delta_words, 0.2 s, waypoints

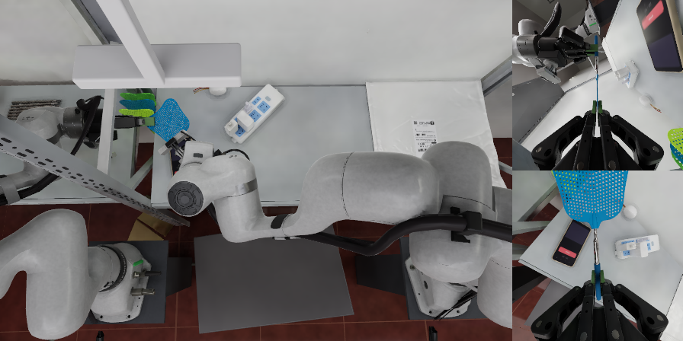R -139 947 260, -2 90 44, 75 -28 60, 12. L -294 904 370, 100 0 2, -1 90 43, 7. Camera 1364, 0 97 25, 100 0 0

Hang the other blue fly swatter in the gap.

R right 0 close 12 L right 0 close 7
